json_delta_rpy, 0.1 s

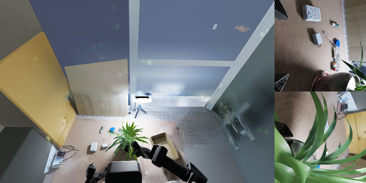R 380 27 155, 32 75 -58, 92 -39 1, 9. L 266 231 94, 81 -10 -57, -14 -99 -3, 108. Camera -44 -51 1292, 70 0 -72, 2 -100 3

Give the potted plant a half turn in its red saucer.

{"right": {"position": {"x": 2.7, "y": 5.0, "z": -0.2}, "rotation": {"roll": 0.0, "pitch": 0.0, "yaw": -4.2}, "grip": 0.00}}
